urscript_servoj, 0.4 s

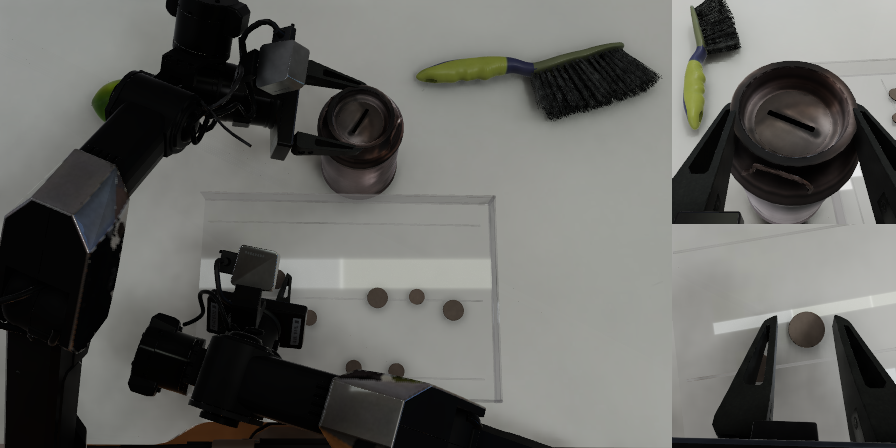R joints 74 149 -133 66 -47 80, 252 89 32, 71 -13 -69, -18 -98 0, 35. L joints -23 131 -107 16 -67 41, 406 -7 152, -10 -96 -26, -99 10 0, 67. Camera 103 1 876, 25 1 -97, 0 -100 -1
servoj([1.2866, 2.5988, -2.3296, 1.1573, -0.8209, 1.3993]) # right
rq_move(162) # right
servoj([-0.3939, 2.2943, -1.8629, 0.2718, -1.1760, 0.7083]) # left
rq_move(78) # left

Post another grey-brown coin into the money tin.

servoj([1.2847, 2.5982, -2.3078, 1.1376, -0.8116, 1.3939]) # right
rq_move(160) # right
rq_move(96) # left
